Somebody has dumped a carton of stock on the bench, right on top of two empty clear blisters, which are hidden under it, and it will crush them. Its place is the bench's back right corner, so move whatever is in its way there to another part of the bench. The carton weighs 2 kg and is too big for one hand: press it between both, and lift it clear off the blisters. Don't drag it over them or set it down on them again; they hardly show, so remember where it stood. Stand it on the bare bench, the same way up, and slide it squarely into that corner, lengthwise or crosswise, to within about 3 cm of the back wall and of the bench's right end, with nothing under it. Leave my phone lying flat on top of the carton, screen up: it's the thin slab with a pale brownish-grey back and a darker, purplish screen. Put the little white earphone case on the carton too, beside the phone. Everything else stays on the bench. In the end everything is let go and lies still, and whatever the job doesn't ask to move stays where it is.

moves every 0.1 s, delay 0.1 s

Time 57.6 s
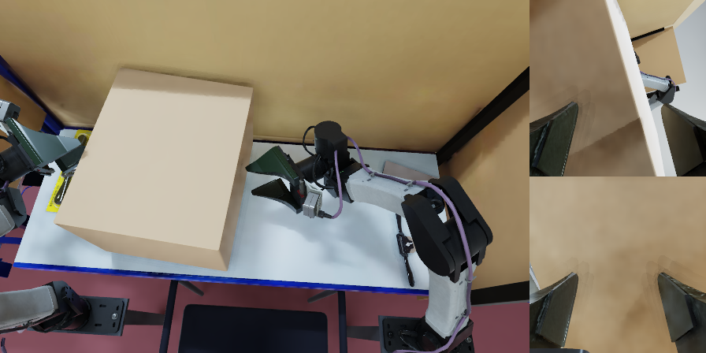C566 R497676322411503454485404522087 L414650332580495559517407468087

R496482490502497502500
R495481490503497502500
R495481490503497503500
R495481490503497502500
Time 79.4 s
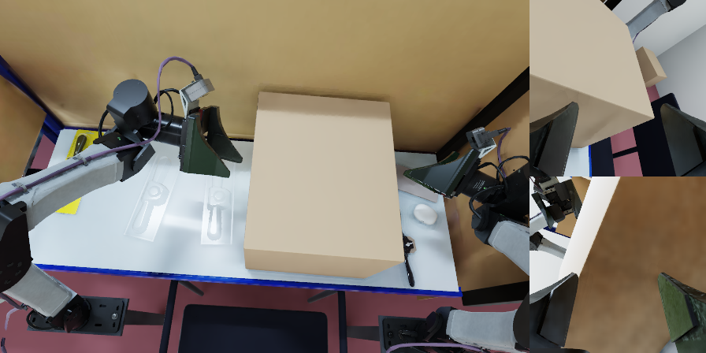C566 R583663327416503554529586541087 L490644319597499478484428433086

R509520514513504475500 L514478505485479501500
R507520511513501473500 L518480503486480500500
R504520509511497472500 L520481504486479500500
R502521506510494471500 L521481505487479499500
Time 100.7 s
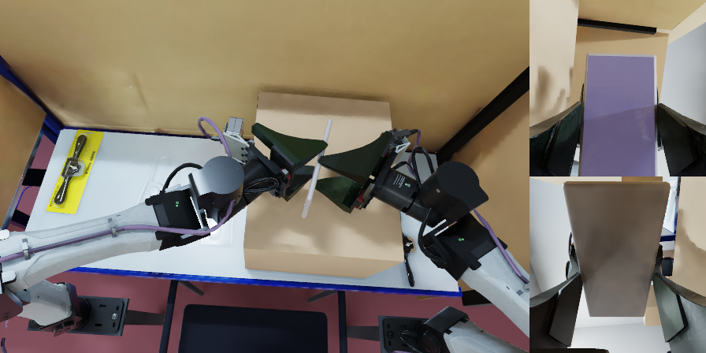C566 R526629311415504553500600492076 L526629317574508566502401510076

R500481501507500504490 L499503501500500501475
R501481501507500504490 L499503502
R501481501507500504490 L499503501
R500481501507500504490 L499503501
R501481501507500504490 L499503501
R500481501507500504490 L499503502
R500481501507500504490 L499503501
R501482501507500504490 L499503501
R501481501507500504490 L499503502
R500482501507500504490 L499503501
R500482501507500504490 L499503501
R501481501507500504490 L499503501
R501481501507500504490 L499503501
R500481501507500504490 L499503501
R500481501507500504490 L499503501
R501481501507500504490 L499503501
R500482501507500504490 L499503501
R500481501507500504490 L499503501
R501481501507500504490 L499503501
R500481501507500504490 L499503501
R500482501507500504490 L499503501
R501481501507500504490 L499503501
R501481501507500504490 L499503501
R500481501507500504490 L499503501
R501481501507500504490 L499502501
R501482501507500504490 L499502501
R500489501504500503490 L499493501501499498490
R500497502501501501490 L498484501503499495490
R500497502501500501514 L499484501503499495490
R500497502501500501512 L499484500503499495490
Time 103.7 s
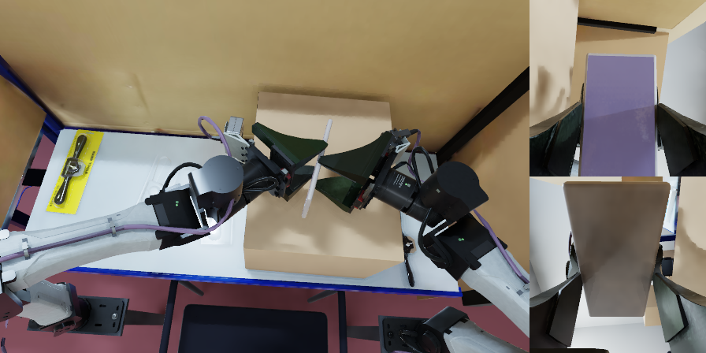C566 R526629311415504553500600492076 L527629317575508566502401510076

R500497502501500501511 L499484500503499495490
R500498502 L500484497502500495490
L502483495502500494490
L502483495502500494490
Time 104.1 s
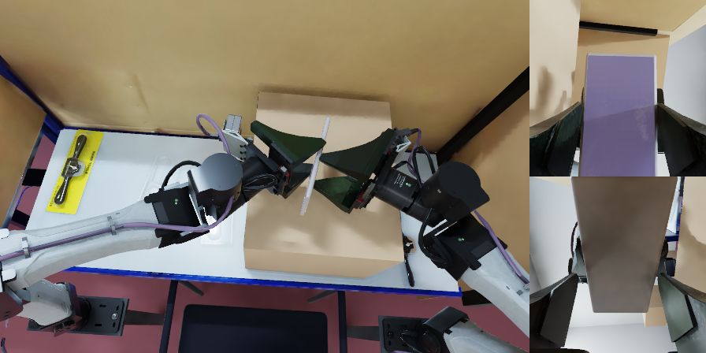C566 R526628311415503553499600493087 L526630318574509567504400509076

R504500499 L499482500502499494490
R508500497 L496482505502498494490
R517499491 L495483507503498495490
R527499485 L494483508504497496490
R532508484499499496500 L497484503505499497490
R531524487496498490500 L501484497505501499490
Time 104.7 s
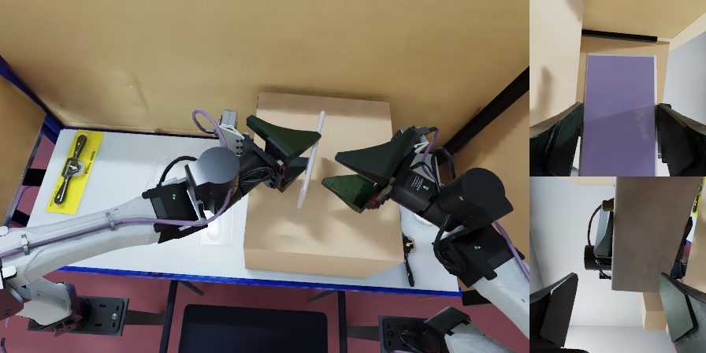C566 R532620308416495554494600501087 L524630322572509569505400508076

R527540495494497482500 L503485494507503505490
R525548501495496477500 L503486494509504510490
R526547502498494473500 L503483494512506514490
R529540501501492472500 L505476494514507515490
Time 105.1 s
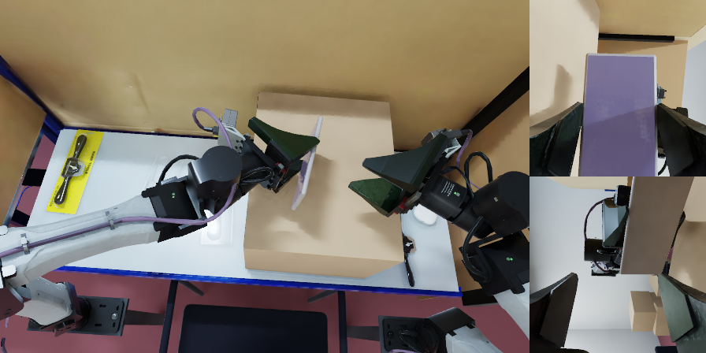C566 R542622307418502557505600503087 L523635322571516568518402504076

R532538501503490471500 L506473493515508515490
R534543501502489470500 L507476493515508516490
R535548499501488471500 L507482493515509518490
R536549497501487472500 L507486493514509519490
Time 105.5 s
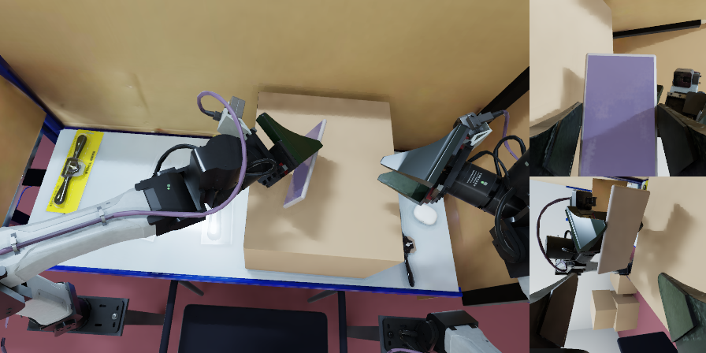C566 R554626311420518557531594513087 L523635322571523567539408491076

R536550495501487474500 L507486493514509519490
R536549494501486475500 L507485492514508519490
R524540489498488483500 L507482492511507512490
R523539489498487484500 L507482492511506511490
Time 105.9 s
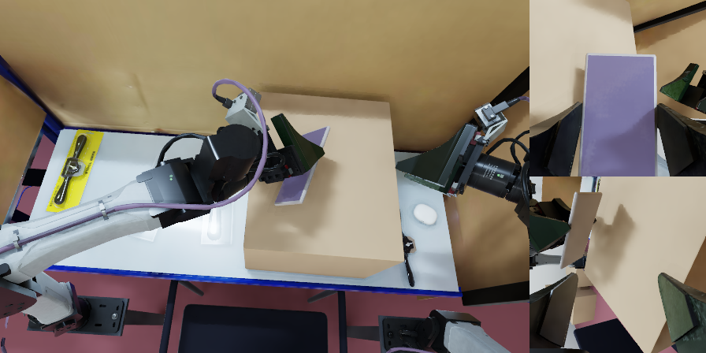C566 R567634315425536555554581521087 L522638322569533565558422478076

R524540489498486484500 L507484493511506512490
R521534491497488487500 L509481493510505509490
R522538491497488486500 L509482492511505510490
R524541490497487484500 L508484491512505512490
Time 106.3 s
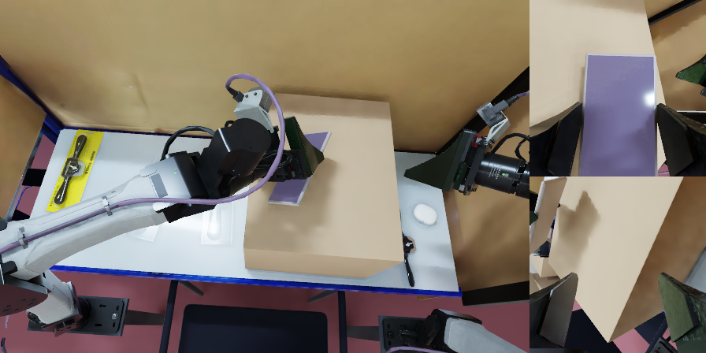C566 R574642316427546551565570530087 L522640322566540563569434469076

R522537491496489486500 L508482492511504509490
R524542491495488485500 L508485493512504511490
R525545490495487484500 L507487494512504512490
R521539489495489487500 L508485495511504510490
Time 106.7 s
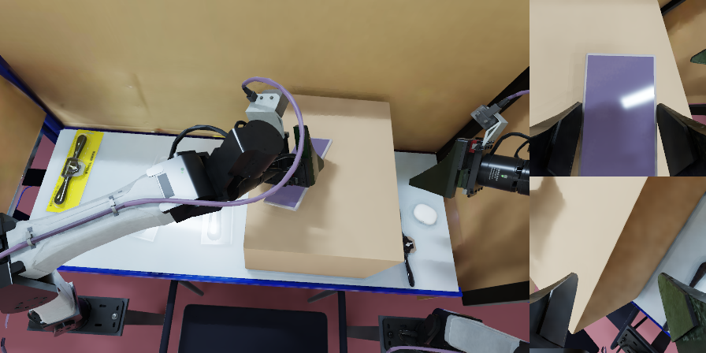C566 R581650317431555547572557539087 L522642321563545563577449461076

R522542489495488486489 L508488494512504511490
R523545489495487485489 L507489494512504513490
R520542488493489487493 L507488494511503510490
R521547488492488486500 L507489494512504511490
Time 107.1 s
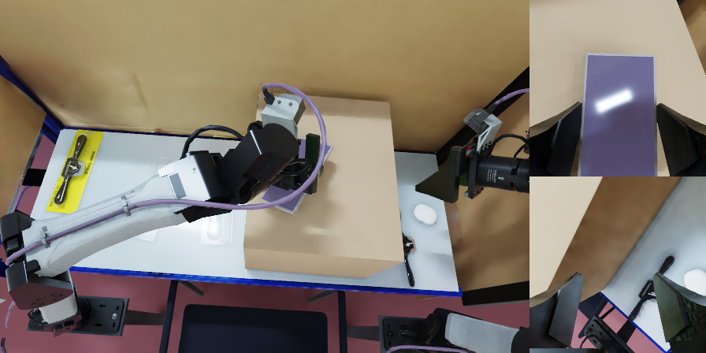C566 R588658319437564544577542548077 L523645321558550564581465453076

R521550487492487485500 L506491494512504513490
R518547485491489488500 L507488496512503510490
R520552485491489487500 L507490495512503511490
R522554487492488485500 L505493495512503512490
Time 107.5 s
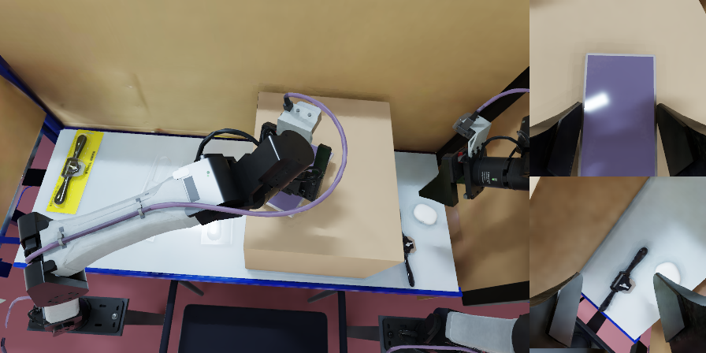C566 R594667320444573539578529556077 L523648320553554565583482447076

R520549489492489487500 L506490496511502509490
R522551490493488486500 L507492495510502507490
R524553491494486485500 L506494496509501505490
R519547488493488488500 L506491496508501502490
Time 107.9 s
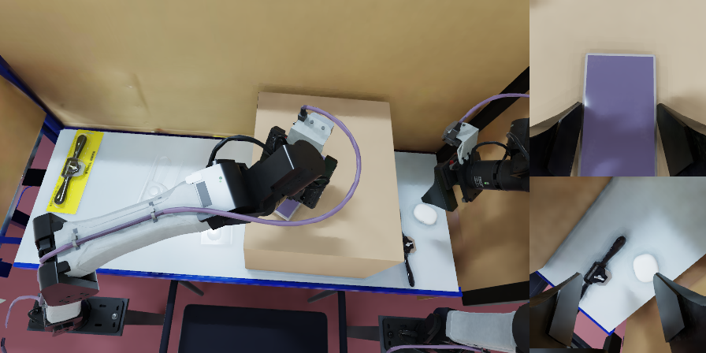C566 R600676322453581536576516564077 L523652320549556567582497443076

R521548488493487486500 L507495496506500500490
R522547488493487486500 L507500496505499499490
R519545486492488488500 L508502496505499498490
R516545485491490490500 L508506495504500498490
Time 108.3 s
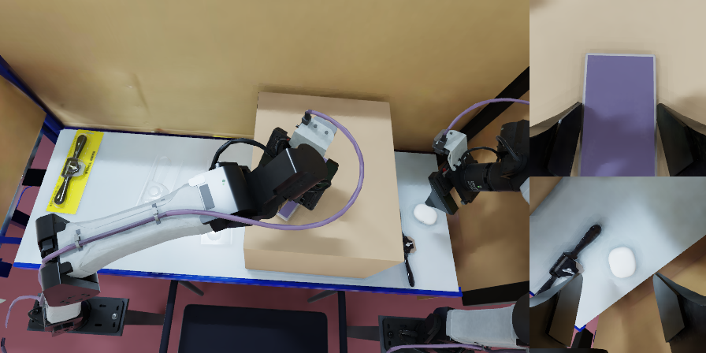C566 R606685324462586533570503571077 L523652321547555569582501443076

R513542483491491492500 L505510494
R511539482490492493500 L504513492
R509536481490493495500 L504514492
R505534480489495497500 L505517491
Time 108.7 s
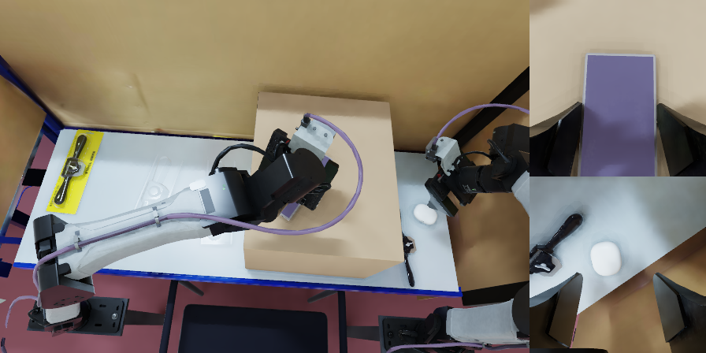C566 R611691325469589532565495576077 L523653321549551571582501443076

R502534477489496499500 L505519491
R500534476488497501500 L505521490
R499533476488497501500 L505523490498501502490
R498530476488498502500 L506524490498501502490
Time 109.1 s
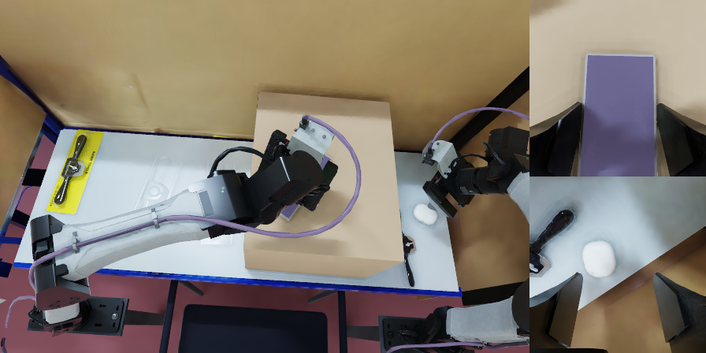C566 R612695326471590532563493577077 L523653321549549572582500443076

R498529476488498502500 L506526490497501503490
R498529475488498502500 L506527490497501503490
R498528474488498502500 L506527490496501503490
R497527473487498502500 L506527489496501504490
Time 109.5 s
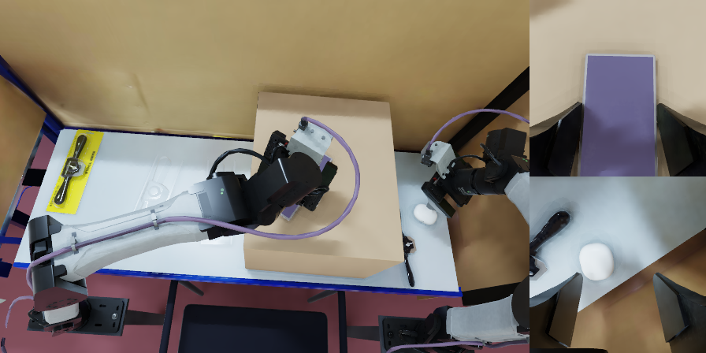C566 R612696326472590533563492577077 L523653321550548572582500443076

R497525474487498502500 L505527489496501504490
R497524474487498502500 L505527490496501504490
R497523474487498502500 L506527489496501504490
R497523474488498502500 L505527489496501504490
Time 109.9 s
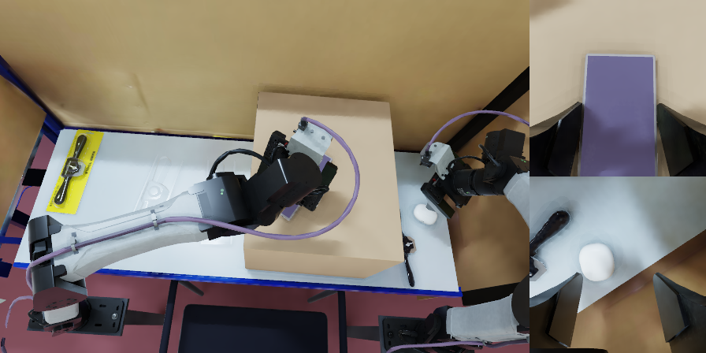C566 R612697326472590532563492577077 L523653321550548572582500443076

R497523474488498502500 L505527489496501504490
R497523474488498503500 L505527490496501504490
R497523473487498503500 L505527489496501504490
R496523473487498503500 L506527489496501504490
R496523473487498503500 L505527489496501504490
R496523473487498503500 L505527489496501504490
R496523473487498503500 L505527490496501504490
R496523473487498503500 L505527489496501504490
R496523473487498503500 L505527489496501504490
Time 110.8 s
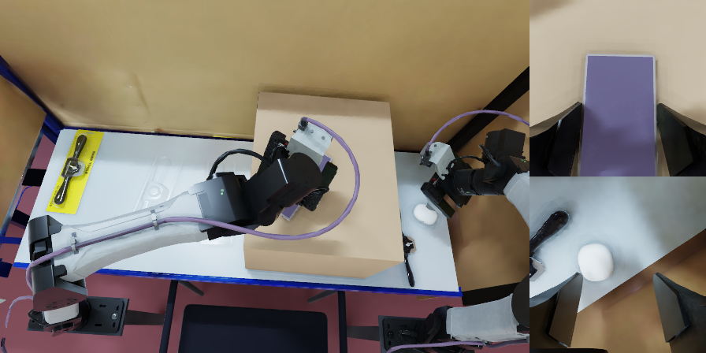C566 R612697326472590532562492578077 L524653321550548572582500443076

R497520474488499503500 L505527489496501504490
R497512480491499502500 L505527489496501504490
R498505486494500501500 L505527489496501504490
R497502489496500501500 L505527489496501504490
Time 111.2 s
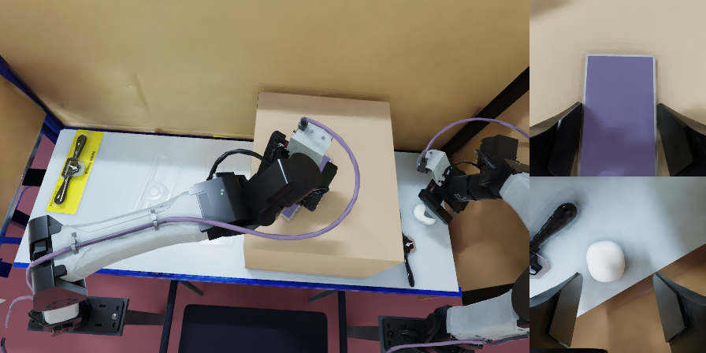C566 R612702323470592527562497579077 L524653321550548573582500443076

R497502489496500501500 L505527489496502504490
R497502490496500501500 L505527489496502504490
R498501491496500501500 L505527489496501504490
R498501491496500501500 L505527490496501504490
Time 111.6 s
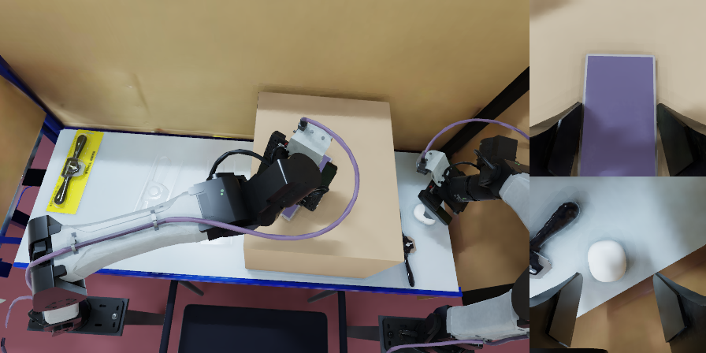C566 R612702322470592526562498579077 L524653321550547573582500443076

R498501491496500501500 L505527490496501504490
R498501491496500501500 L505527489496501504490
R498501491496500501500 L505527489496501504490
R498501492497500501500 L505527489496501504490
R498501494 L505527489496502504490
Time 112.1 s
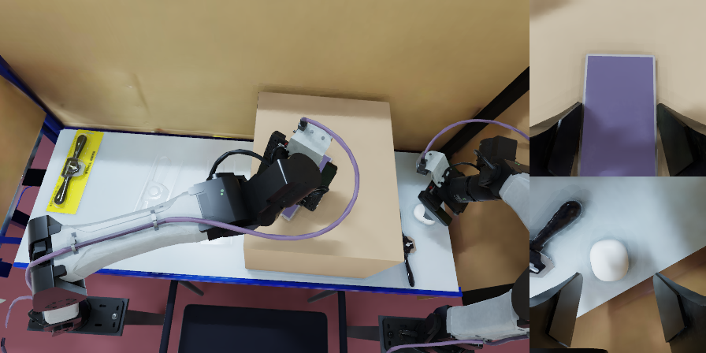C566 R612703322470592525562499579077 L524653321550547573582500443076

R499500496 L505527489496502504490
R499500496 L505527489496501504490
R499500497 L505527490496501505490
R499500497 L505527490496501505490
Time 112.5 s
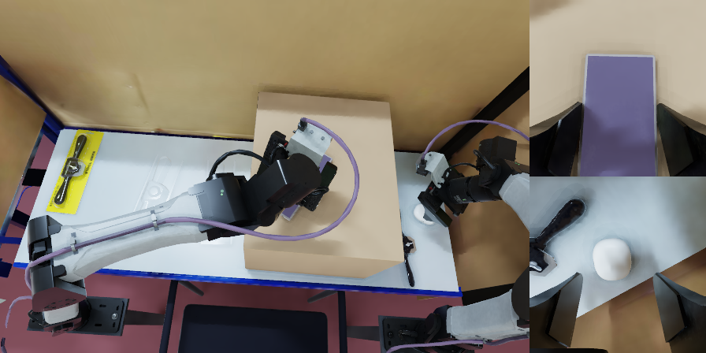C566 R612703321470592524562500579077 L524653321550547573583500444076

R499500497 L505527489495501505490
R499504498 L505522489495502505514
R498509498500500502500 L505518489495502505512
R498517499501500503500 L505518489496501505511
R498524502503500504500 L503520490496501505500
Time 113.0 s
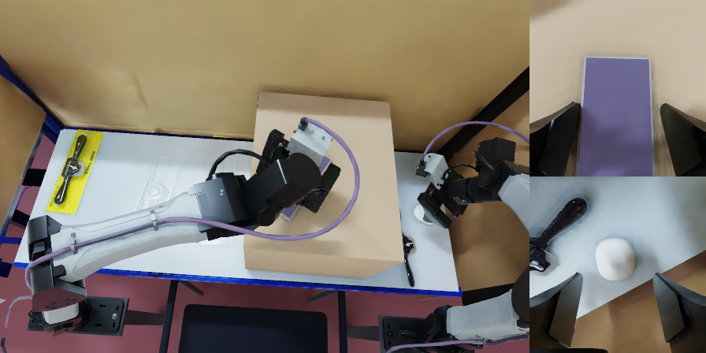C566 R611704319469592522562502579077 L524652321551547572582499443086

R498525507505500504500 L503515490496501505500
R497522512506499504500 L503510490496501505500
R497514515507499503500 L503497490496501505500
R497509515507499502500 L503485490496501505500
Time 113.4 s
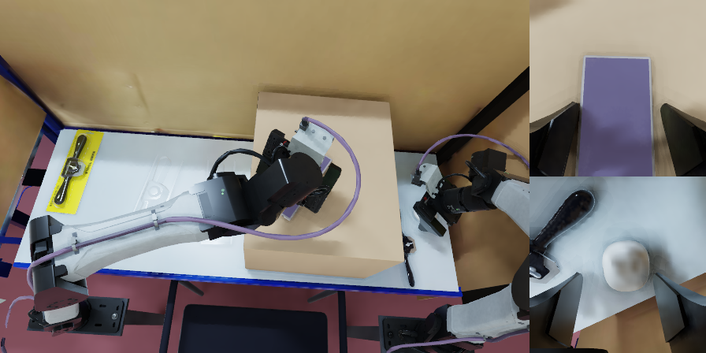C566 R611712317467592519562505578077 L524652321550548572582500443086

R497504513507499502500 L502473490497501503500
R497502511506499502500 L500465490498502501500
R496501510505499503460 L491472491498507500500
R496501509505500503460 L485482492499511500500
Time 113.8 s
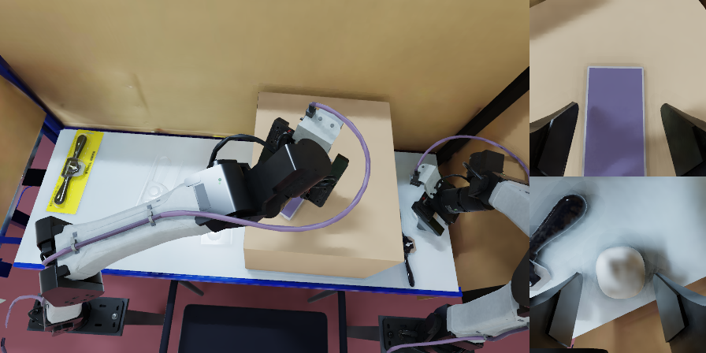C566 R612714318468592522562503578069 L525643321551549571581500442086

R496501508504500503462 L475493494500518499500
R496501508504500503474 L470484494503522494500
R496501508504500503474 L474468494505526486500
R496501508504500503474 L481459495508529482500
